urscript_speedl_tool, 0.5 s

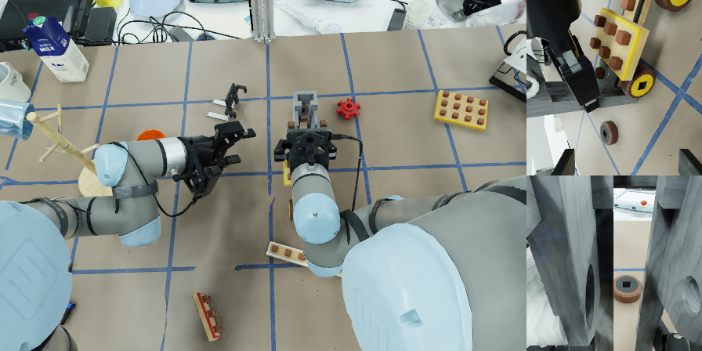R 57 707 429, -2 50 87, 100 0 2, 48. L -75 689 394, 74 53 41, -45 85 -27, 87. Camera 802, -5 91 42, 100 5 0

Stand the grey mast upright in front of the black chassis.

speedl(in_tool([0.002, 0.000, 0.000, 0.00, 0.01, 0.00]), a=5) # right
rq_move(82) # right
speedl(in_tool([0.000, 0.000, 0.000, 0.00, 0.00, 0.00]), a=5) # left
rq_move(0) # left
